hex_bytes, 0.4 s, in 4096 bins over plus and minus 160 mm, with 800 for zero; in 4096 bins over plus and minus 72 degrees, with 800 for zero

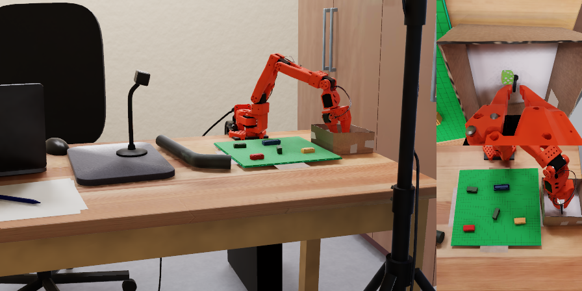R 317 340 1443, 23 96 -14, 94 -18 30, 11. Camera 352, 0 24 97, 100 0 0

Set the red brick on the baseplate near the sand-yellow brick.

7F980D7E68008017FEE8D
